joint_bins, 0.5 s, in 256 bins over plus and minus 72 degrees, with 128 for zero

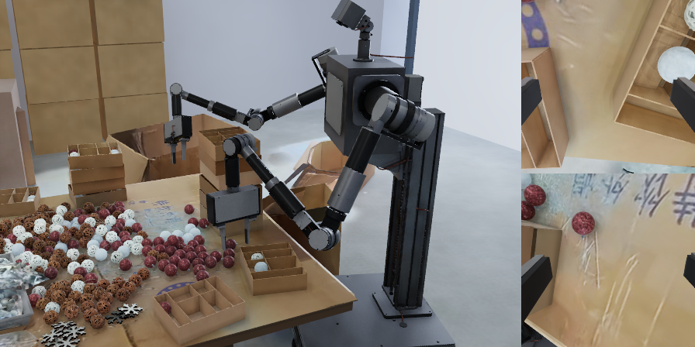R joints 153 -76 -87 -47 35 115 -33, 639 -331 185, -1 49 -87, 54 -73 -41, 70. L joints -115 -81 124 -113 -24 131 20, 452 336 139, -2 6 -100, -91 -42 0, 70. Camera 531 1773 881, -10 -93 -34, -99 11 0

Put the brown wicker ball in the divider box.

128 128 128 128 128 128 128 217 123 128 117 135 126 124 133 216
